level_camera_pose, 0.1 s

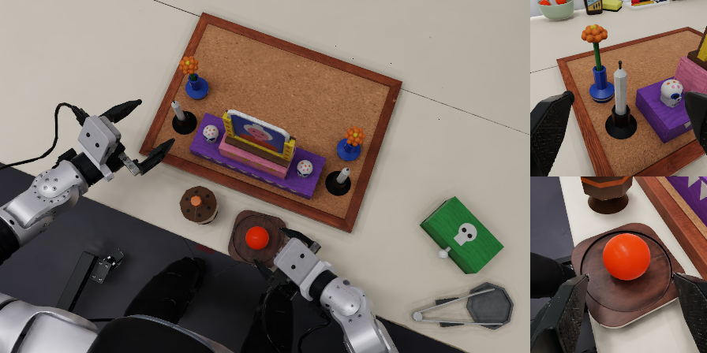R 11 809 64, -66 52 54, 63 1 77, 61. L -179 732 253, 72 22 66, 68 0 -73, 80. Camera 849, 0 97 22, 100 0 0
R503702266434552554563501577061 L455683313572522566568500427080

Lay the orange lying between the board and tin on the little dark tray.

R509699264436548561569500573062 L455683313572522566568500427082
